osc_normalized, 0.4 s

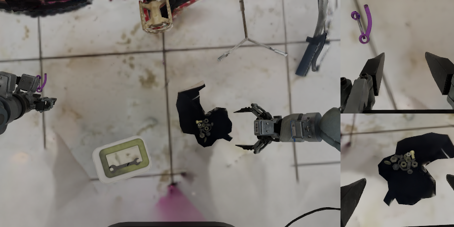R 349 -197 118, -2 71 -71, 100 3 0, 100. L 451 397 92, 21 -8 -97, -24 -97 3, 52. Camera 369 14 1001, 3 -1 -100, -1 -100 1

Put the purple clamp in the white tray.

[0.000, 0.000, 0.000, 0.000, 0.000, 0.000, -0.99, 0.291, 0.300, -0.294, 0.028, -0.044, 0.316, -0.05]
